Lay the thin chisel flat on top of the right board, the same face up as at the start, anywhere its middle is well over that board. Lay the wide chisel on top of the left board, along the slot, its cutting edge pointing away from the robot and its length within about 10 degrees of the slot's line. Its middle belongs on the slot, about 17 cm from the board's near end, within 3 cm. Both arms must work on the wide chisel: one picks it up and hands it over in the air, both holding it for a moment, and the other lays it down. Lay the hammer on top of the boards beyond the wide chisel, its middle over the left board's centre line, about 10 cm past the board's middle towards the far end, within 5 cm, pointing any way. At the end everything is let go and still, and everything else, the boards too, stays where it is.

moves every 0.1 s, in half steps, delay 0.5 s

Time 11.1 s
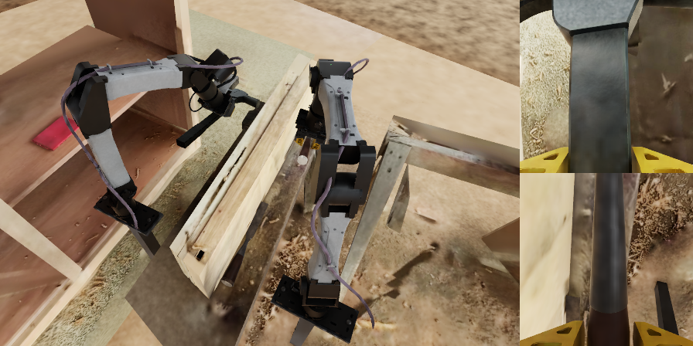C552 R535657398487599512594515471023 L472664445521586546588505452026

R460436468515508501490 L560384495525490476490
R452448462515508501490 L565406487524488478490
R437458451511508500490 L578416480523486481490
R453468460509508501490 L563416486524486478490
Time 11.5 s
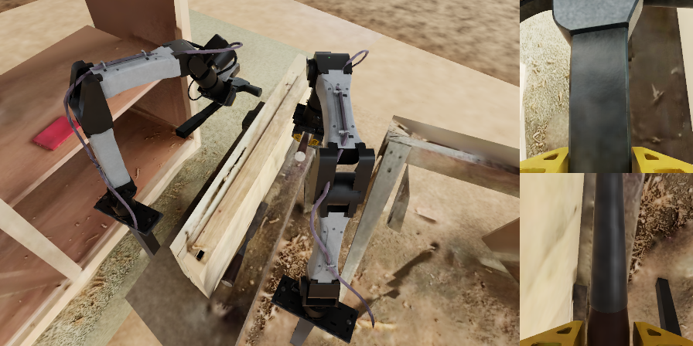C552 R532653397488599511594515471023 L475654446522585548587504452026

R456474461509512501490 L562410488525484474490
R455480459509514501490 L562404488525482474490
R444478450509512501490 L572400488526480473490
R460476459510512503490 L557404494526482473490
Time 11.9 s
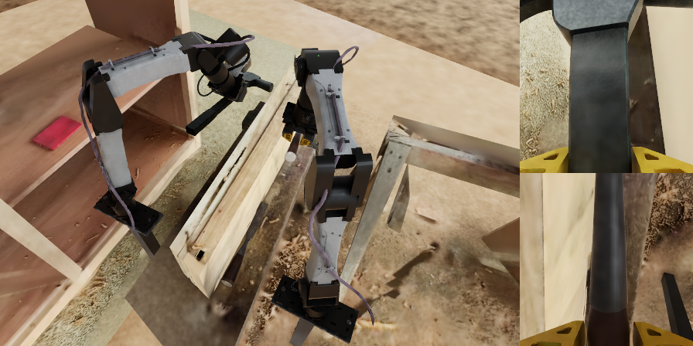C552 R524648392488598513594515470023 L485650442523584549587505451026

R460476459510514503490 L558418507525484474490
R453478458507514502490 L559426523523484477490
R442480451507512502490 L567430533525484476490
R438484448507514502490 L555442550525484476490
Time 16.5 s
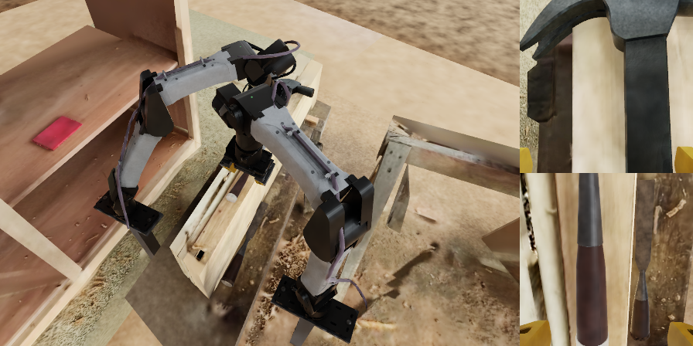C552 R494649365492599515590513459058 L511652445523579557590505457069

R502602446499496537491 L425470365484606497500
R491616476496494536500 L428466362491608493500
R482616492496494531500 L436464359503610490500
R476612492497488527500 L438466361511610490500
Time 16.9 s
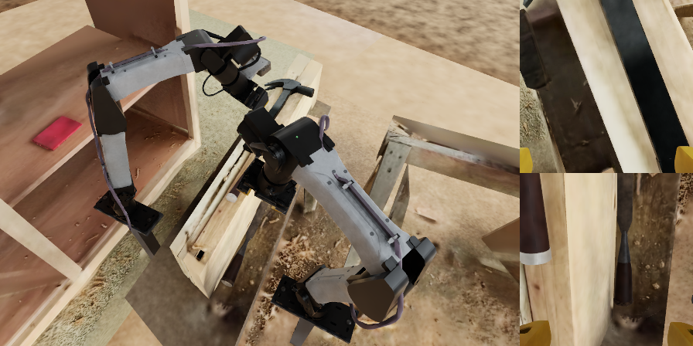C552 R503645343478595522588530462053 L495642428542583536566499425069

R468594488497488522500 L444470363523608492500
R465584487498490518500 L449474361531606491500
R461570487498492513500 L456478367539602490500
R458562485498496511500 L455482376543596491500
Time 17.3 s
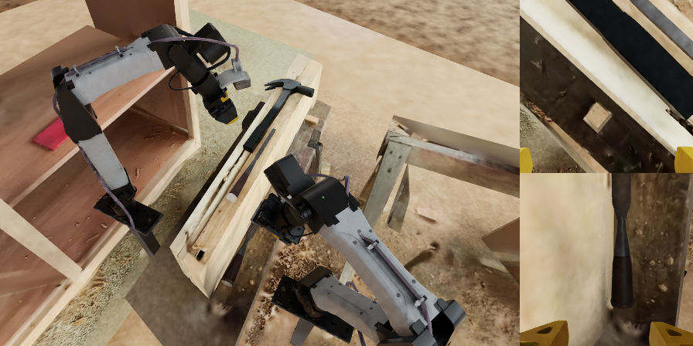C552 R505664336462589526580546462039 L480641412547588507526494404069

R461556487496500508500 L455488389550590490500
R464558488495504504500 L454492398554586491500
R479538495496506499500 L454492404557582492500
R495518498496508499500 L454492408557578492500
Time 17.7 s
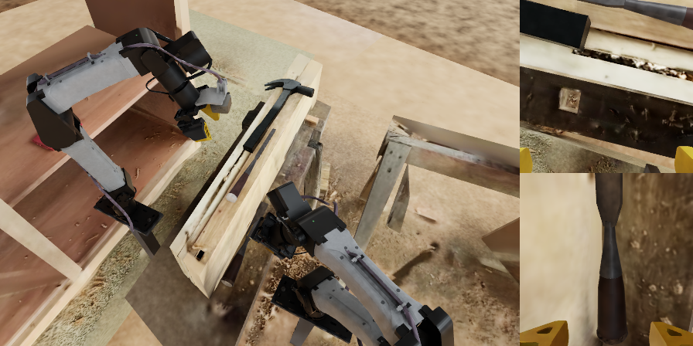C552 R501682336453585525578553465039 L471639392545589492475504403069

R498498505499506503500 L455494412557576492500
R496492506 L456494416556574490500
R496490506 L460494419556572490500
R495492504 L462492420555572488500
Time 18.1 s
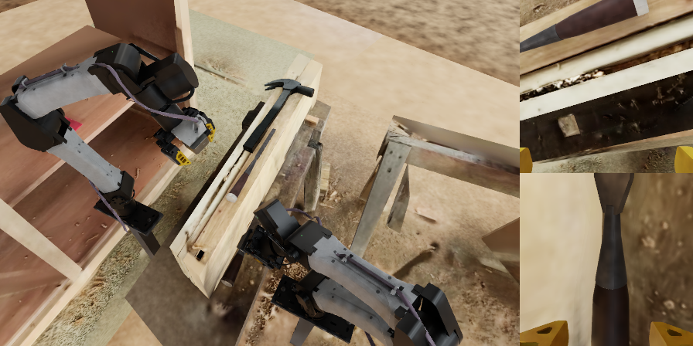C552 R494693333449583522577556468039 L465637372544589492432527432069

R495492504 L468492418555572488500
R495492504 L473484414553572487500
R496490506 L486480443533548486500
R496490506 L497478475515524488500
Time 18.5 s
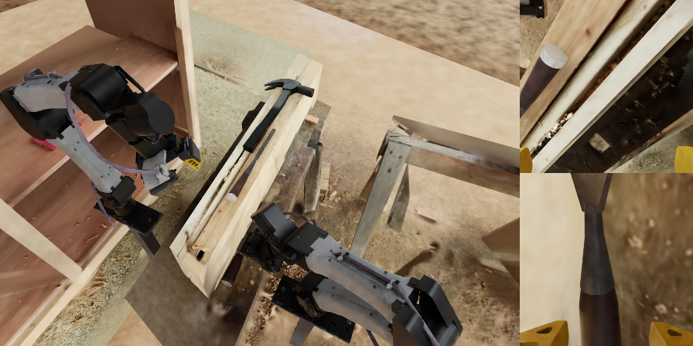C552 R494695333450584522576554465039 L459637356543590497413541473069

R495490504 L501478496503508490500
R495490504 L499480496497504492500
R495490504 L496484495496504495500
R496490506 L495486493495504498500
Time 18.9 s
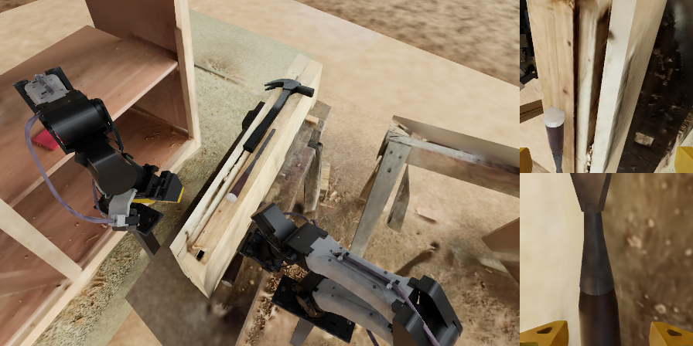C552 R494695333450584522576554465039 L451639339545589507414541530069

R496490506 L493486492495504498500
R495490504 L493486492495504498500
R493490505 L493486492495504498500
R495490504 L495486491493504498500
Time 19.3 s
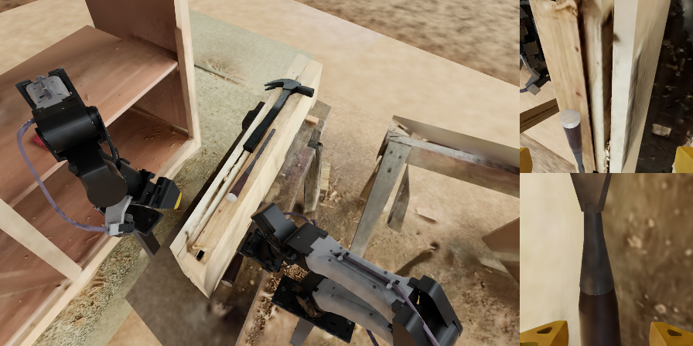C552 R494695333450584522576554465039 L452638338548587510417542536069

R496490506 L495486491493504498500
R496490506 L495488493495502498500
R495490504 L493490494496502499500
R493490505 L493490494496502499500
R495490504 L496492495
R496490506 L495492493495502498500
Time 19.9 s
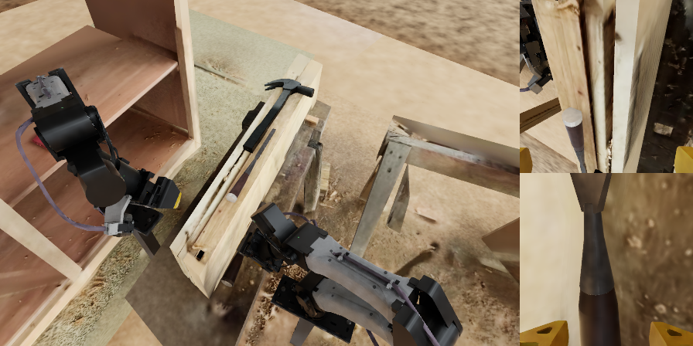C552 R494695333450584522576554465039 L452638338549587509417543537069

R496490506 L495492493
R495490504 L496492495
R493490505 L496492495
R495490504 L496492495
R496490506 L496492495
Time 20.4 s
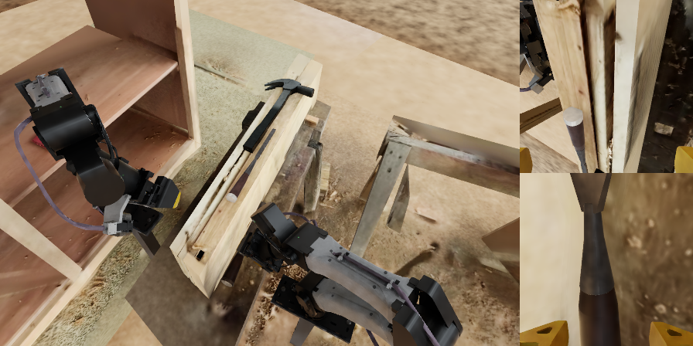C552 R494695333450584522576554465039 L452638338549587509418543537069

R496490506 L496492495
R493490505 L496492495
R493490505 L497492497
R496490506 L497492497
R496490506 L499494498
R495490504 L497494499
R493490505 L498496501
R493490505 L498496501
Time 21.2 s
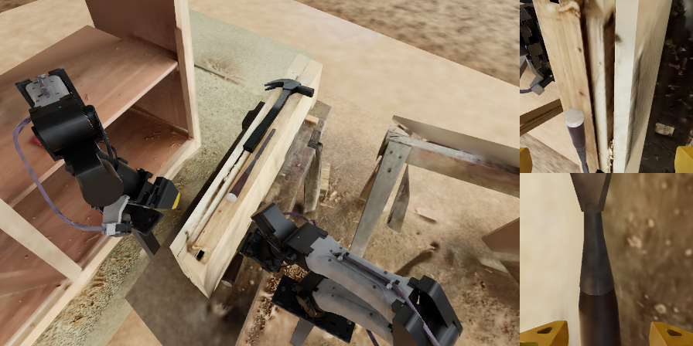C552 R494695333450584522576554465039 L451637337549587509418543538069

R492502507 L498496501
R493512509 L498496501
R494518507 L498496501
R493516505
R489510506
R489508506
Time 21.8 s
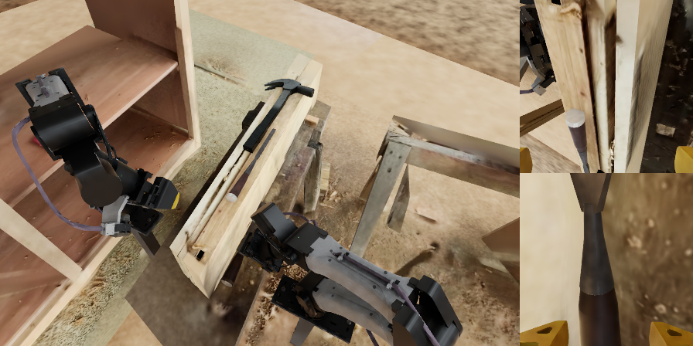C552 R494695333450584522576555465039 L451637337549586508418543538069

R489508504
R489508504
R489506506
R493502505
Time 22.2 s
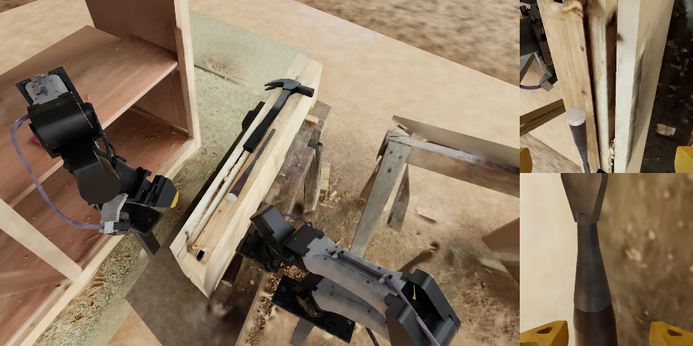C552 R493698334449583522576555466039 L451637338550586508419544538069

R494496502
R494494502
R494494502
R494494502
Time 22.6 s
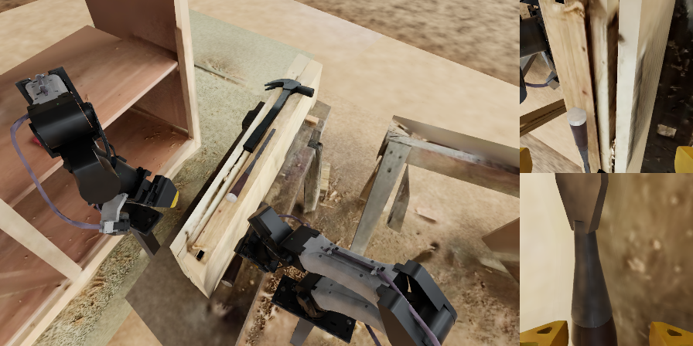C552 R492700335449583522576555465039 L451636337550586507419544538069

R494494502
R494494502
R494494502
R495494504
R497494503
R497496503
R496496501
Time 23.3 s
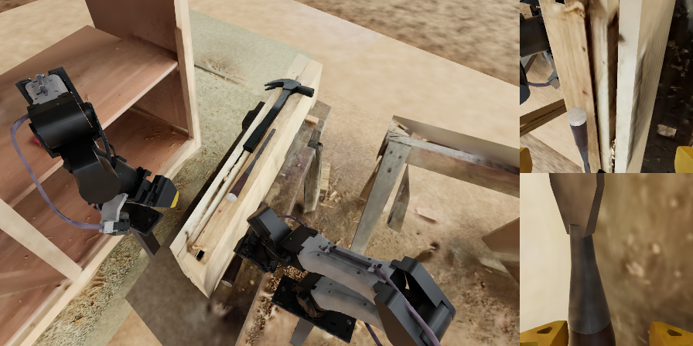C552 R491701335450584522576555465039 L451636337550586507419544538069

R496496501
R498496501
R499496503
R499496503
R499496503
R499496503
R499496503
R499496503
R499496503
R499496503
R498496501
R496496501
R496496501
R504504499
R509514497
R516522492
R523532487
R529532485
R536534481497500492500
R542534476497500491500
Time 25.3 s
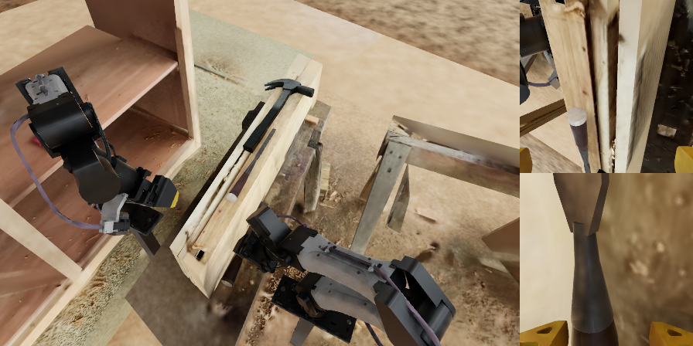C552 R491701335449583522575556465039 L451636337550586507419544538069

R546534475494500489500
R546532475494498489500
R545532473494498489500
R536518476494498489500
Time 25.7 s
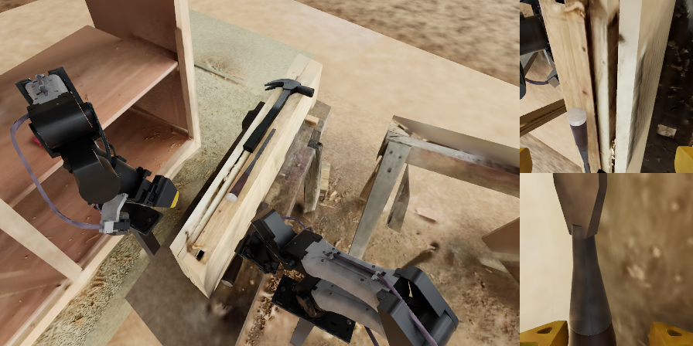C552 R492701335445580524573560467039 L451636337550586507419544537069

R527504480495496491500
R517478483495496491500
R511454490495496493500
R502444499496496495500
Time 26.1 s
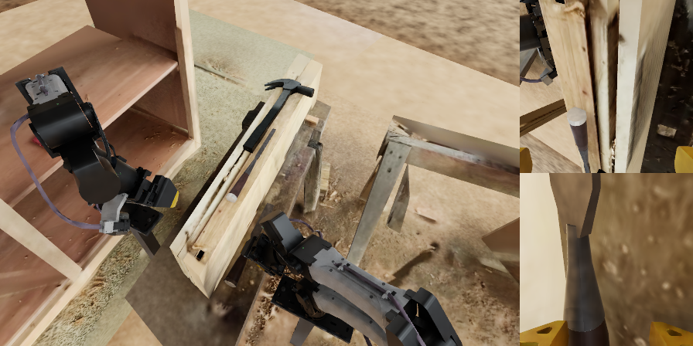C552 R496701334445580526572561467040 L451636337550586507419544537069

R490434514499494498500
R483460517495494498504
R480484516492494496500
R480496514492494496500
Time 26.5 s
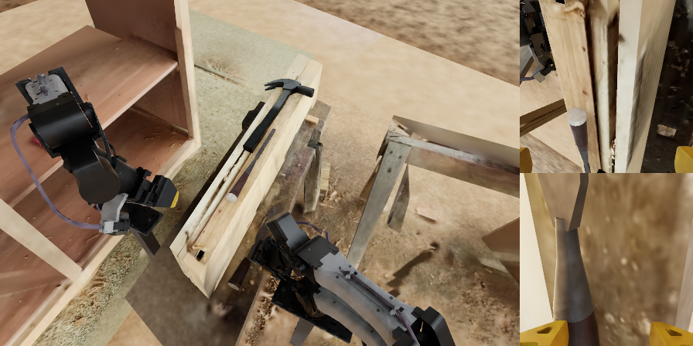C552 R500701330449584521575555464040 L451636337550586507419544537069

R481492511496494499500
R479490512496494501500
R478490510496492499500
R476492511494492500500
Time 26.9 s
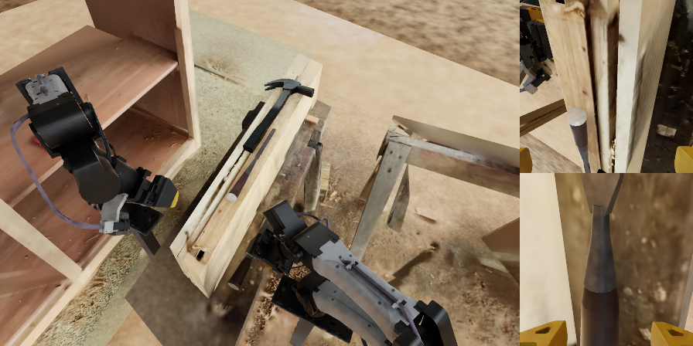C552 R500694331452586518578551463042 L451636337550586507419544537069

R476490509494492500500
R479488506497492503500
R482486504501492504500
R486486503502494506500
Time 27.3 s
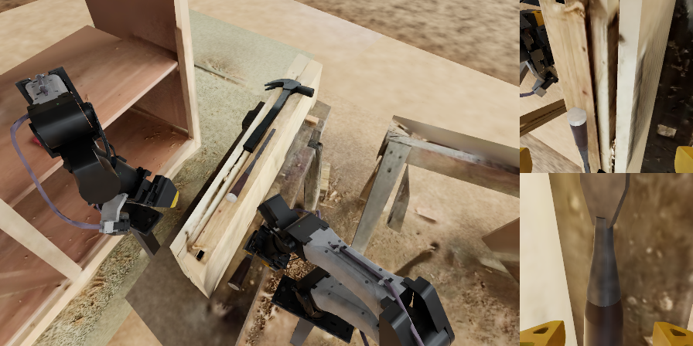C552 R498695333455588514580546461043 L451636337550586507419544537069

R486486503502494506500
R486488503502494506500
R486488503502494506500
R488488502504494505500
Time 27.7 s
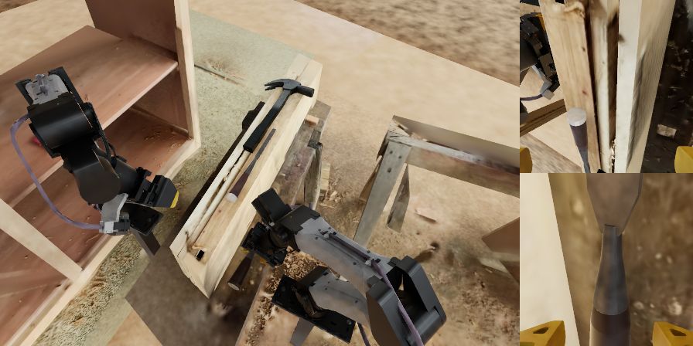C552 R497695334458590509581542460043 L451637337550586507419544537069

R488488502504494505500
R488488502502494506500
R488488502501494504500
R488488502502494506500
R488488502502496506500
R488488502502496506500
R490488502501496504500
R490488502501496504500
R488488502502496506500
R488488502504496505500
R490488502501496504500
R490490502501496504500
R490490502501496504500
R490488502501496504500
R490488502501496504500
R490488502501496504500
R490488502501496504500
R490488502501496504500
R492492501
R495496498
R497498499
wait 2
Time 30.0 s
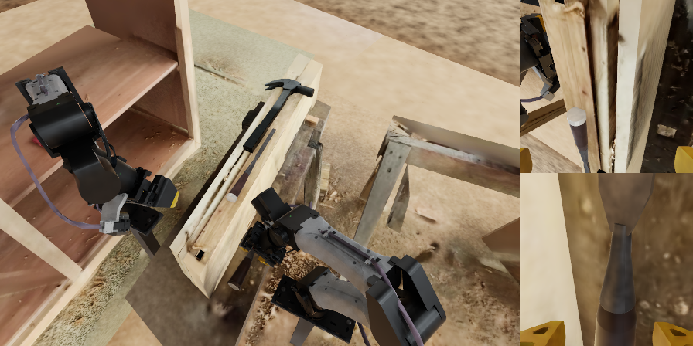C552 R496695334456590509581544461043 L451637337550586507419544537069

R506508504499498496506
R513518512497498492506
R511528513497500492500
R505528513
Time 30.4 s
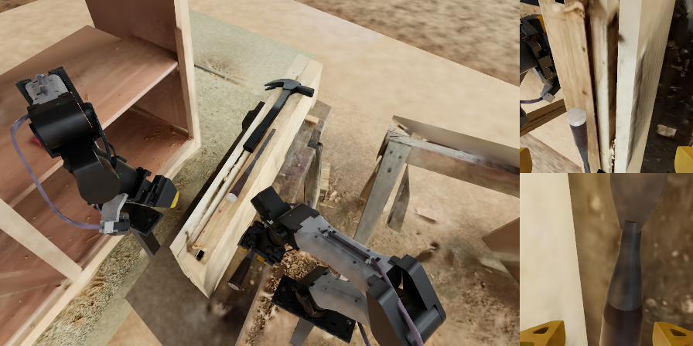C552 R495694334456589509581544462043 L451637337550586507419544537069

R503520509
R507524502
R510530498498502494500
R509534497496502495500
R514532491495502493500
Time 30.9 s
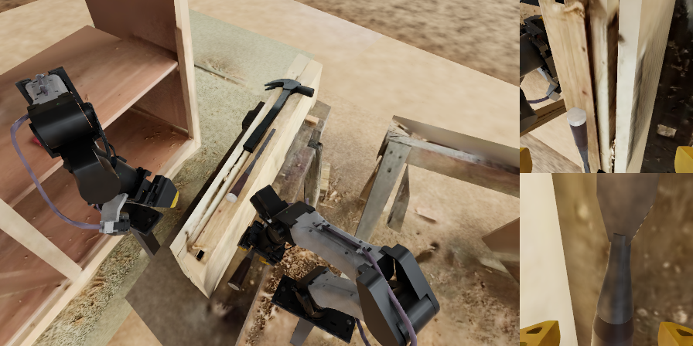C552 R496697335458591506583541462048 L451637337550586507419544537069

R512532491495502493500
R511532494496502495500
R512534491496504495500
R513528489496504495500
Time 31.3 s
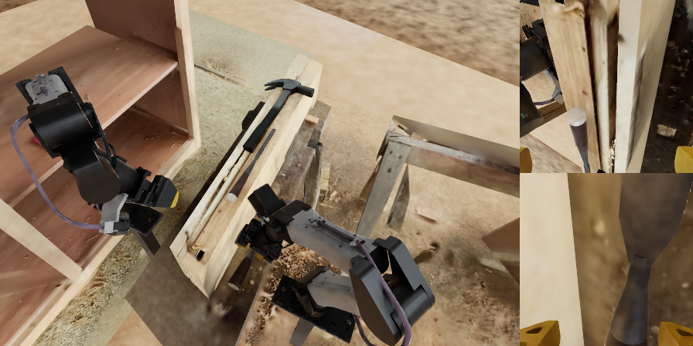C552 R494698338457590508583542463048 L451637337550586507419544537069

R515522488496504495500
R514520491496504495500
R514520491496504495500
R514520491496504495500
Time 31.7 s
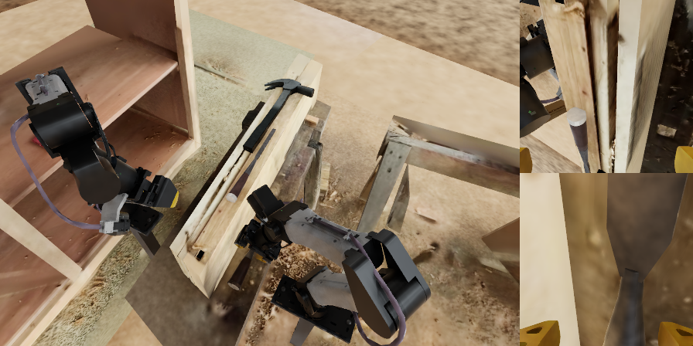C552 R494700338457590507583542463048 L451637337550586507419544537069

R514520491496504495500
R513520489496504495500
R512516491496502495500
R511512494
R509512495
R509510495
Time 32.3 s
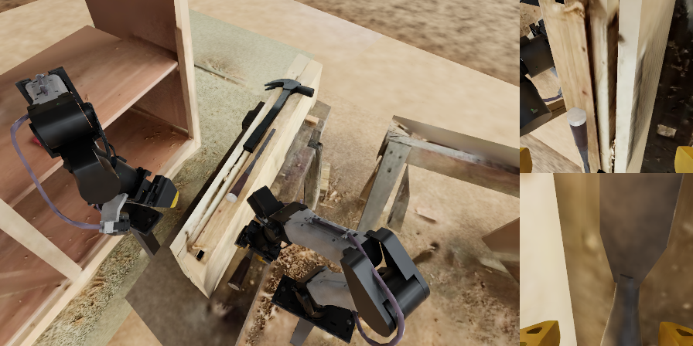C552 R494701338457590507583542463048 L451637337550586507419544537069

R509510495
R509510495
R509510497
R509510495
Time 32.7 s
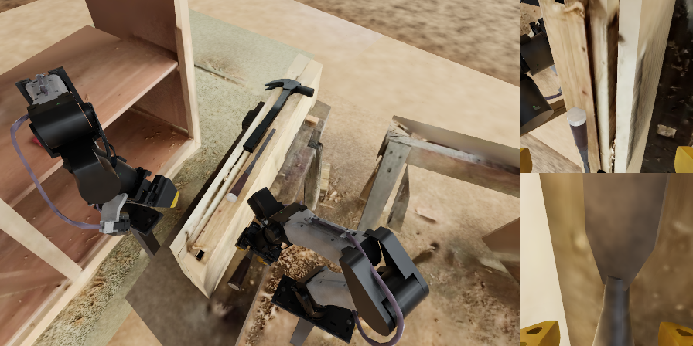C552 R494702337458591506583541463048 L451637337550586507419544537069

R509508495
R509508495
R507508495
R507508495
R507508495
R507508495
R507508495
R506506498
R504504499
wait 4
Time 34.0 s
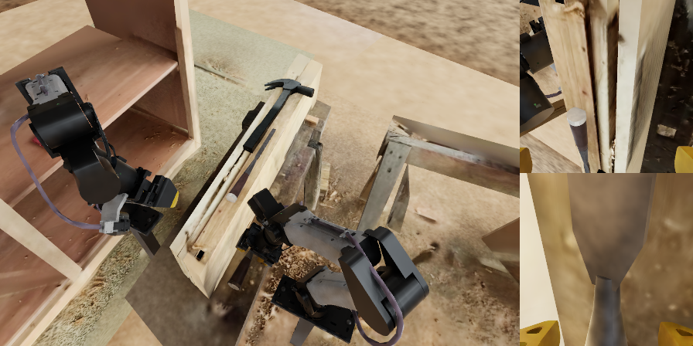C552 R495703337459591505583540462048 L451637337550586507419544537069

R503502501
R503504501
R503504501502502499460
R503504501502502499460
R506506498499502498464
R506506498499502496464
R506506498499502496464
R512460498
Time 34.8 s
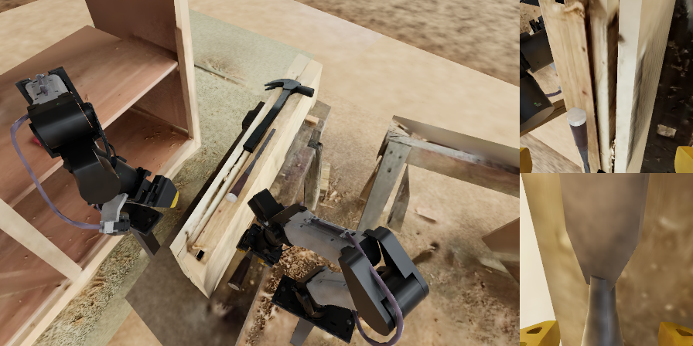C552 R495703337459591505583540462043 L451637337550586507419544537069

R516414498
R508374510
R485344535517498513490
R480340533518498515490
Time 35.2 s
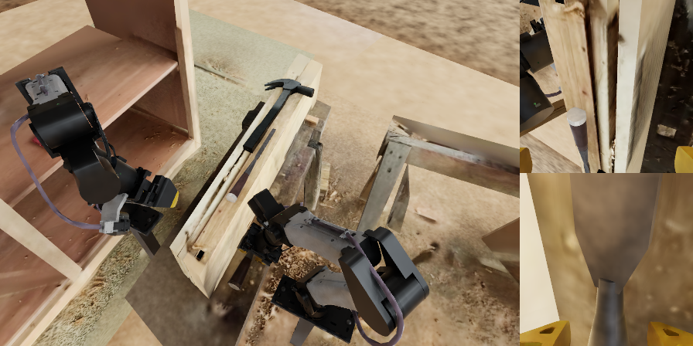C552 R495703337458591506583541462037 L451637337550586507419544537069

R484346521512496510490
R485348516512496510490
R485348516512498510490
R485350512510498509490
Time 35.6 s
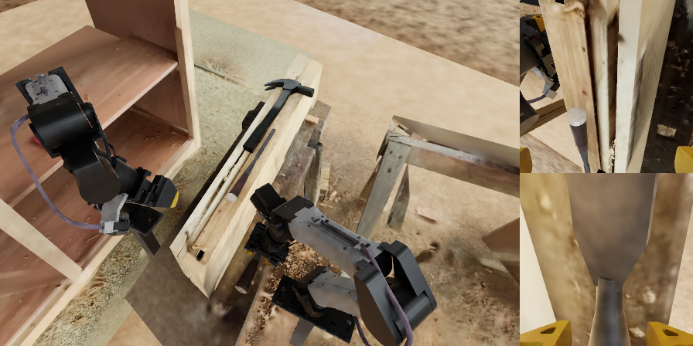C552 R499693333465594501585532458036 L451637337550586507419544537069

R485352512507498508490
R460368523507498508490
R433384533507498508490
R417428535505500507490
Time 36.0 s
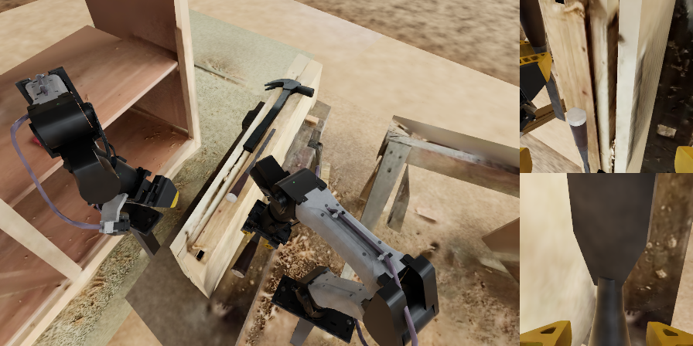C552 R499673334463593503585534459036 L451637337550586507419544537069

R417464535502504506490
R422482533504506505490
R426486531505506507490
R434488528505504507490
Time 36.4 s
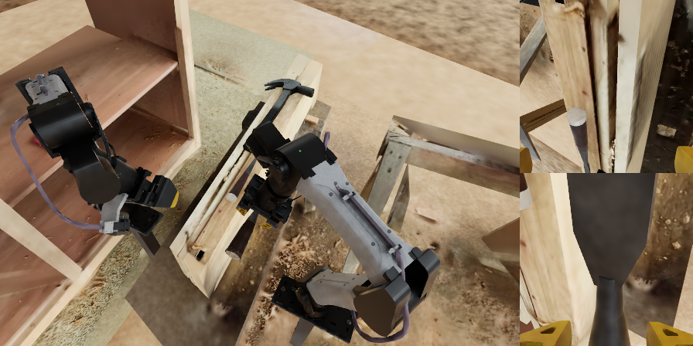C552 R496649337462592505585537462036 L451637337550586507419544537069

R443488525505504507490
R456484518505502507490
R462482514505502507490
R464480513505502509490
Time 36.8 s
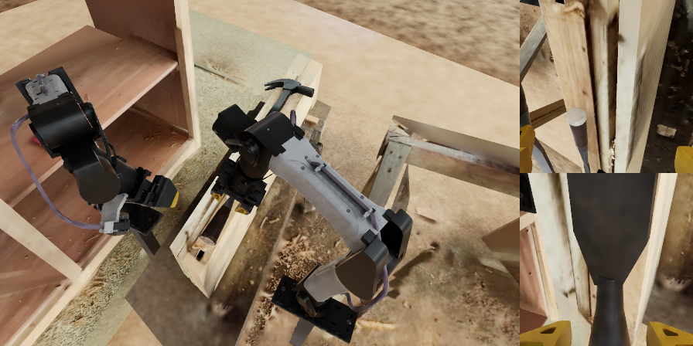C552 R482646343462593504585536462036 L451637337550586507419544537069

R466480512505500509490
R470480511505500507490
R472480510505500507490
R470478511505500509490
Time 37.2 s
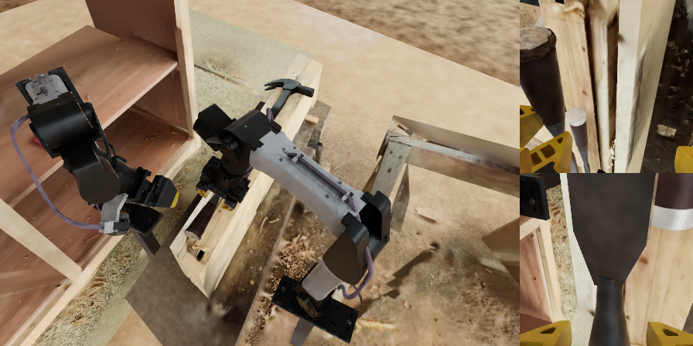C552 R475648346463593504585535461036 L451637337550586507419544537069

R469478509505500509490
R471478508505500509490
R477476506505500509490
R482474504505500509490
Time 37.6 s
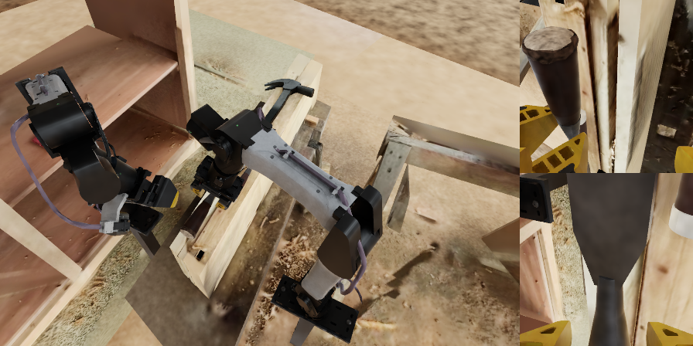C552 R472650348464593504585535461036 L451637337550586507419544537069

R484472504505500509490
R484472504505500509490
R484472504505500509490
R484472504505498509490
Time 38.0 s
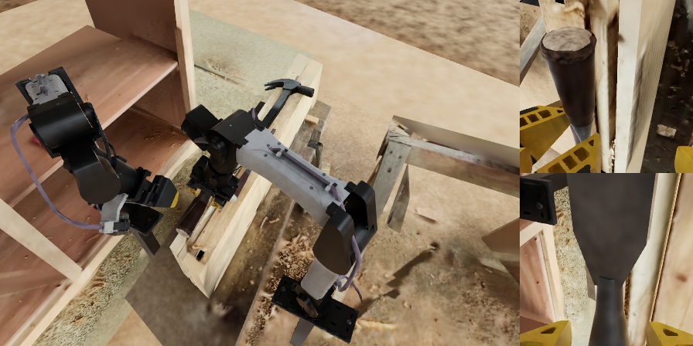C552 R469651349464593504585535461036 L451637337550586507419544537069

R484472504505498509490
R487478500503498508490
R489482500502498506490
R489482500502498506490
R491484499502498506490
R491484499502498506490
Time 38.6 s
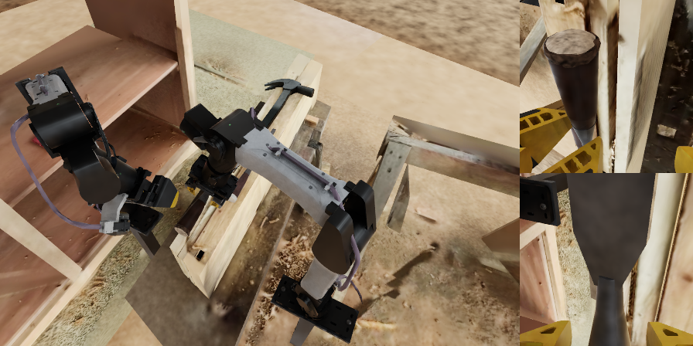C552 R469650350463593505585536461036 L451637337550586507419544537069

R491484499502498506490
R491484499502500506490
R491484499502500506490
R492484501502498506490
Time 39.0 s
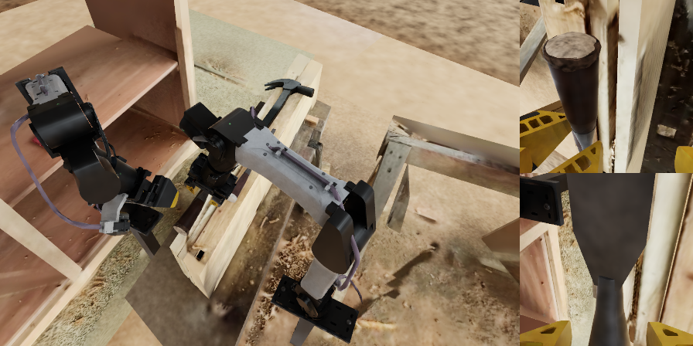C552 R468649350462593505584537461036 L451637337550586507419544537069

R491484499502498506490
R492484501502498506490
R492484501502498506490
R492484501504498505490
R492484501504500505490
R492484501502500506490
R491484499502498506490
R493484498502498506490
R494484500502498506490
R494484500502498506490 L517506483505502513500
R494484500502498506490 L535512468511502524500
R494484500502500506490 L533512469510504522500
R494484500 L532522476508506521500
R494486500 L527520486506506517500
R494486500 L524516489505504513500
R494486500 L519522493505504509500
R494486500 L516522496502504506500
